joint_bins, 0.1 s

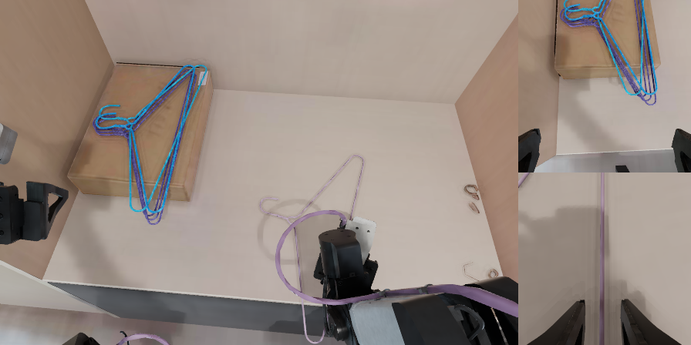R joints 18 87 8 29 22 23, 266 -189 22, 68 -17 -72, -24 -97 1, 22. L joints 43 53 65 -69 29 36, 209 293 298, 67 -4 -74, -4 -100 1, 89. Camera 21 -37 705, 52 5 -85, 9 -100 0

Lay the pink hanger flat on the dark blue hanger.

128 135 127 135 128 128 66 128 128 128 128 128 128 255
